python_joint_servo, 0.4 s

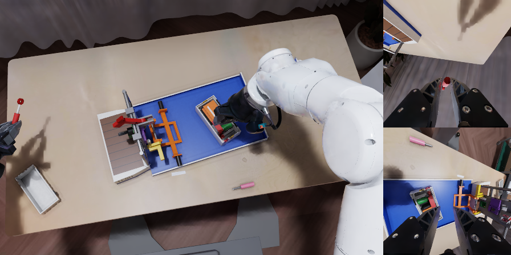R joints 33 -82 -86 -83 -18 -39 -29, 459 -108 155, -5 42 -90, -16 89 43, 27. L joints 3 -13 34 -68 78 3 36, 526 456 172, 79 -41 -45, 31 91 -28, 15. Camera 172 15 999, 31 -4 -95, -14 -99 0
right.servo_j([0.574, -1.438, -1.500, -1.448, -0.318, -0.672, -0.514])
right.gripper.move(0.027)
left.servo_j([0.059, -0.224, 0.596, -1.183, 1.358, 0.050, 0.631])
left.gripper.move(0.015)

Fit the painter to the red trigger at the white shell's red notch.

right.servo_j([0.576, -1.434, -1.500, -1.454, -0.319, -0.669, -0.515])
right.gripper.move(0.026)
left.servo_j([0.132, -0.184, 0.527, -1.332, 1.280, 0.124, 0.668])
left.gripper.move(0.000)
